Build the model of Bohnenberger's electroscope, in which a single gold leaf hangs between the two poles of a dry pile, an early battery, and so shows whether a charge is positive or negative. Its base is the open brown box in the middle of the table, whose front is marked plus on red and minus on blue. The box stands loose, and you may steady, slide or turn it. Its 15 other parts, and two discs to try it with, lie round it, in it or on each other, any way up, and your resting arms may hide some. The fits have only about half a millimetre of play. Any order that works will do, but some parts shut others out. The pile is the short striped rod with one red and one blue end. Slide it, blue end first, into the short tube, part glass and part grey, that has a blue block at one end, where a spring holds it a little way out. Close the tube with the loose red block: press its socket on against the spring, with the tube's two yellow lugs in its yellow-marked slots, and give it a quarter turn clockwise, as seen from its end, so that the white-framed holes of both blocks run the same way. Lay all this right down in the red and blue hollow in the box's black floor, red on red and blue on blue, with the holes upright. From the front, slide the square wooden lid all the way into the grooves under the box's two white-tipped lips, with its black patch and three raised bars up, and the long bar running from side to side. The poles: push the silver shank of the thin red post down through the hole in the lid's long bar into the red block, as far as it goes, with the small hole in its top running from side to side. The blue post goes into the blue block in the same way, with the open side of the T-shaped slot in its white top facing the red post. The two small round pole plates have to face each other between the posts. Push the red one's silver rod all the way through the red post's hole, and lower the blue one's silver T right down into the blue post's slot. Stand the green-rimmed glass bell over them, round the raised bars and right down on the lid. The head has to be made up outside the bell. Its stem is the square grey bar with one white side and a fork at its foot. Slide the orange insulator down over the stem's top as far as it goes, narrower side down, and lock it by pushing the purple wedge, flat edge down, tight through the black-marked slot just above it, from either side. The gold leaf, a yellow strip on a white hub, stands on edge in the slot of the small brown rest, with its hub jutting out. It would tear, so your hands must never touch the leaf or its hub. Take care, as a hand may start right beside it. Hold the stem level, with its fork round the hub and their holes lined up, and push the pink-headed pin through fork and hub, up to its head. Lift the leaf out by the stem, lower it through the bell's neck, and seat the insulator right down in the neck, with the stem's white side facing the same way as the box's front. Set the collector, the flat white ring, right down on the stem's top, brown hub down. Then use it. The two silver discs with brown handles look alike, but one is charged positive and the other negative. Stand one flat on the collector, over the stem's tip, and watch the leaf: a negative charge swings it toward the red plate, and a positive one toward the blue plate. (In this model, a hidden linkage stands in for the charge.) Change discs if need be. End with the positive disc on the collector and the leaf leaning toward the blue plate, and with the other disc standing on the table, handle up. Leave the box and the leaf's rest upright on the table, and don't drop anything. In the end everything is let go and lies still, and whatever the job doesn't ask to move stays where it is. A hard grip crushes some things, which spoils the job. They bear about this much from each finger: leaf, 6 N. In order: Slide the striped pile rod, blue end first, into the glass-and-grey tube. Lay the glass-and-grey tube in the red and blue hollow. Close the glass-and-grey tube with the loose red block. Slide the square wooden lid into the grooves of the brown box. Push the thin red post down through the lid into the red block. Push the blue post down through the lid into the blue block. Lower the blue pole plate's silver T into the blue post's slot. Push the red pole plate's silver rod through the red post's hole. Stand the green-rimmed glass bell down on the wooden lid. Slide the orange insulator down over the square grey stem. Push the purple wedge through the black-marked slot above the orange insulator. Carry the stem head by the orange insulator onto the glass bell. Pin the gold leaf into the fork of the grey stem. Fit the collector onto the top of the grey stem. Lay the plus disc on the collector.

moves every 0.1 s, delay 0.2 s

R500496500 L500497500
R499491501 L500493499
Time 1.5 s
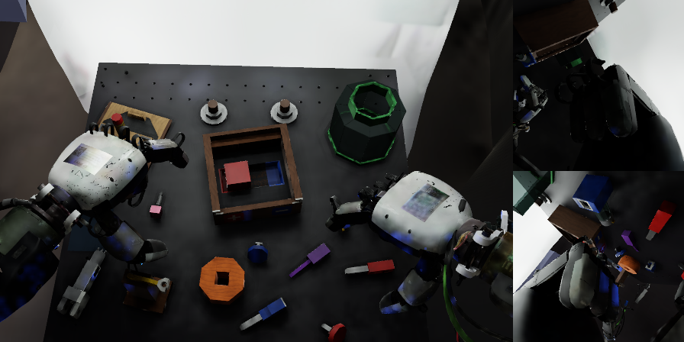C563 R533662302427560467552517416096 L472653319581559499517478596095

R500483502 L500486499
R500476502 L499481500
R500473503 L499477500
R501473503 L498476500
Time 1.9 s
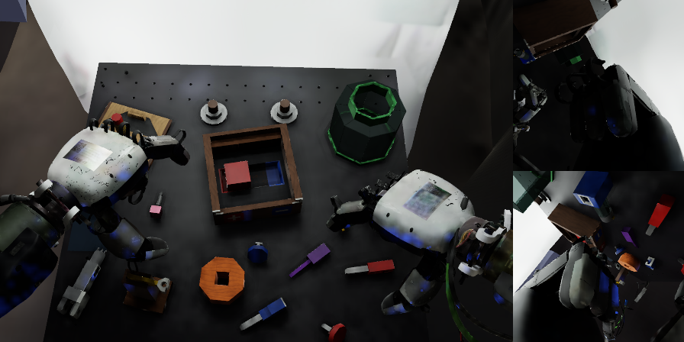C563 R533659302427560466552515416096 L472650319581559498518478596095

R503474504502501498460 L497476499
R506474505503503497460 L495477498500500501500
R514476506505507492460 L487479497499501507460
R520478506507509488473 L478481495499501512460
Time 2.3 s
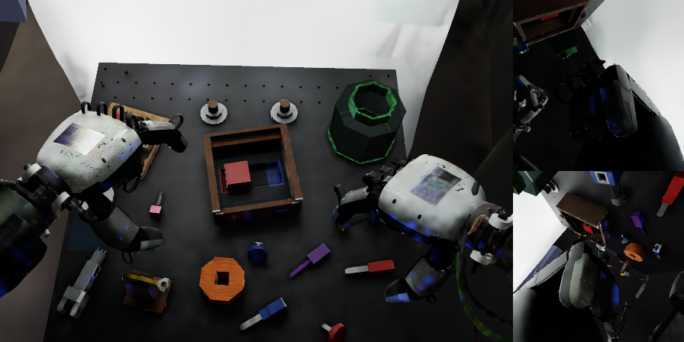C563 R533650302428561467552515416078 L472642319581559498518478596095

R525478505507511486485 L469482493498501515460
R527478504506512486494 L463484492498501516474
R518484503503509491500 L472488495499499511485
R518484503503509492500 L471488495498498510495
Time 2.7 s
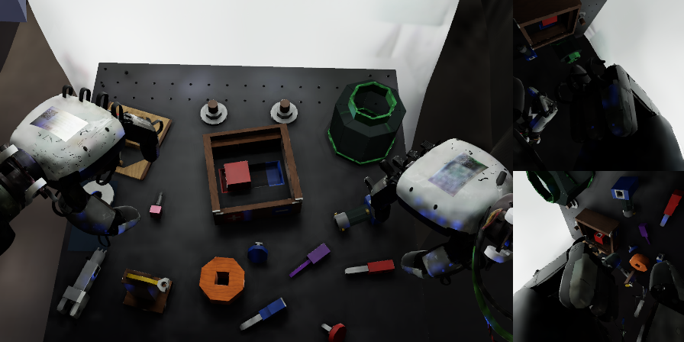C563 R540643304437575479544513411043 L464636317570571495525483595052

R523482505503510490500 L469488491497500512500
R521482505503509492500 L473488492498500510500
R521482504501509494500 L470487492498499508500
R524482504501509492500 L467487490497499509500
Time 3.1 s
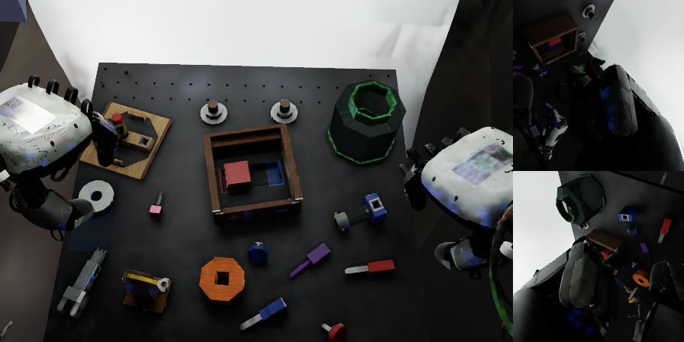C563 R549637305447584489536510407043 L453632316557582494527489596043

R522482504501509494500 L471488491497498507500
R519484504499507496500 L474489493498498505500
R517486504498505498500 L477491494498498504500
R514487504498505499500 L479492494498497503500
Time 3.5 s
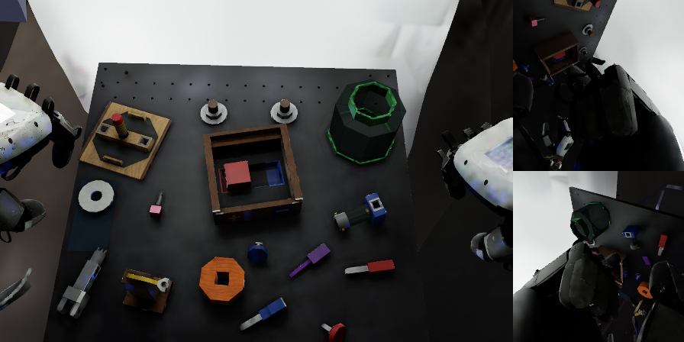C563 R557632305455589493527506404043 L443628313546588491528495596043

R512490504499505499500 L483494495499498502500
R509491504499503499500 L487495496499499501500
R506493504 L491497497
R505494503500502501500 L493498497499498500500
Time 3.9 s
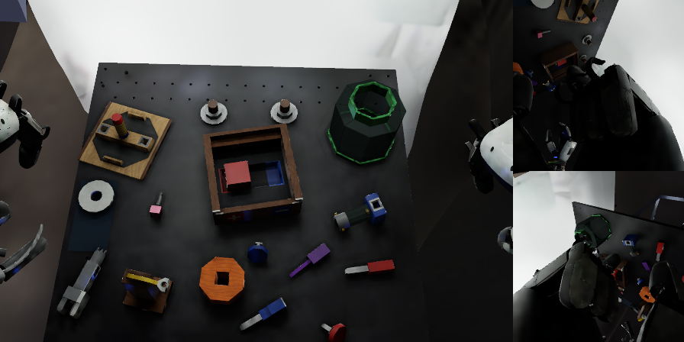C563 R563628305458591493522502402043 L435625312542590491526498597043

R505495502499502500500 L493499497
R506494503 L493498496
R506494503499501500500 L493498496499499500500
R505494503499501501500 L492498497
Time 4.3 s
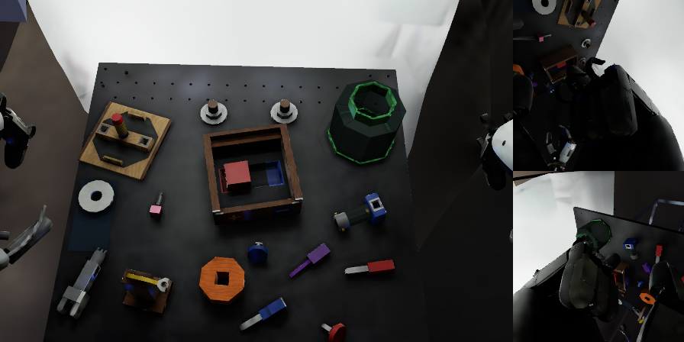C563 R565627306459591492520501402043 L432624311542590491525499597043

R503495503 L495499498
R501497503 L498500499
R499498502
R499498502
